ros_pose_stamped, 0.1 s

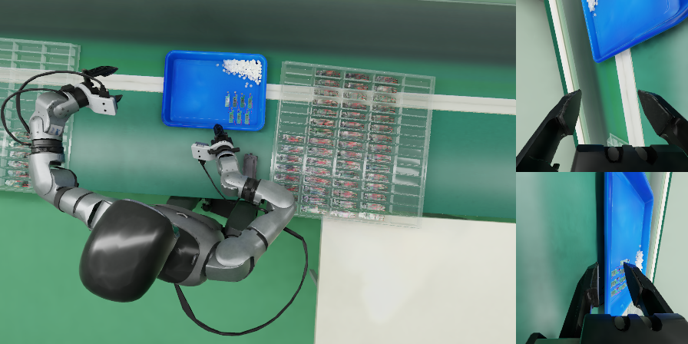R 287 43 41, 56 50 -66, 66 22 72, 34. L 305 343 134, 70 -26 -66, -69 -3 -72, 79. Camera 194 -134 871, 2 1 -100, 35 -94 -1
right_pose: {position: {x: 0.2868, y: 0.0430, z: 0.0405}, orientation: {x: 0.485, y: 0.771, z: 0.395, w: 0.115}}
right_gripper: {position: 0.0341}
left_pose: {position: {x: 0.3045, y: 0.3431, z: 0.1345}, orientation: {x: -0.619, y: 0.670, z: -0.366, w: 0.185}}
left_gripper: {position: 0.0791}

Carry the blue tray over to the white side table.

right_pose: {position: {x: 0.2963, y: 0.0519, z: 0.0225}, orientation: {x: 0.484, y: 0.774, z: 0.392, w: 0.110}}
right_gripper: {position: 0.0324}
left_gripper: {position: 0.0794}
